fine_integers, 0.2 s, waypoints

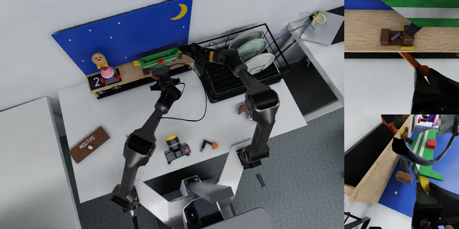R 535 -146 224, 64 72 -26, 0 34 94, 16. L 469 -24 106, 62 0 -79, -1 -100 -1, 20. Camera 23 72 1080, 26 -8 -96, -32 -95 0
53456,-14571,22394,5199,20655,14500,1605,46932,-2407,10646,-29661,245,-10251,1957

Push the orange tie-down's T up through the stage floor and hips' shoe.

53444,-14551,22403,5244,20728,14446,0,46966,-2297,10587,-29641,209,-10209,3240
